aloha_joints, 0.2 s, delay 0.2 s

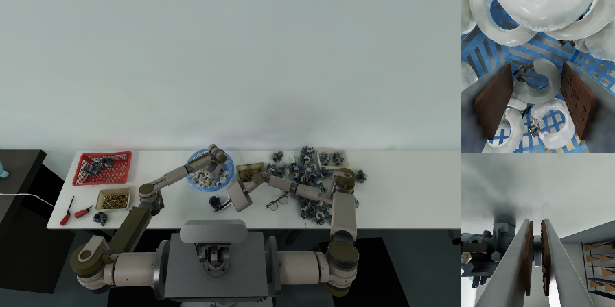R joints -31 68 -80 -66 -51 -76, 373 -2 31, -30 70 -65, -92 -39 0, 6. L joints 20 102 -37 -75 71 -115, 592 22 22, 7 -8 -99, 89 -44 9, 40. Camera -115 -40 1347, 54 0 -84, -1 -100 0
[0.351, 1.782, -0.652, -1.303, 1.242, -2.001, 0.48, -0.542, 1.179, -1.401, -1.158, -0.882, -1.333, 0.07]

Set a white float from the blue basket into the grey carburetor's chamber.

[0.308, 1.748, -0.738, -1.319, 1.287, -2.017, 0.45, -0.542, 1.179, -1.401, -1.158, -0.882, -1.334, 0.03]
